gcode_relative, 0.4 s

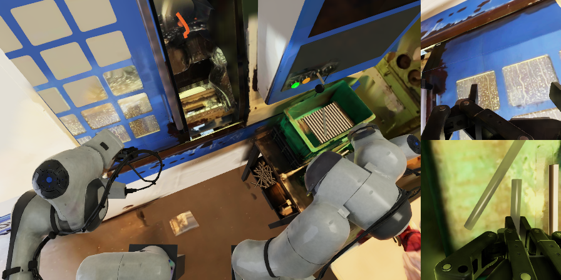R 398 -631 33, 4 15 -99, 88 45 11, 12. L 351 260 391, 49 0 -87, 2 100 1, 88. Camera 76 -40 1143, 38 2 -93, 1 -100 -1

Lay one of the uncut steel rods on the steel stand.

T1 G91 G1 X-24.9 Y66.6 Z89.9 A-5.8 B2.7 C15.2 S0.0
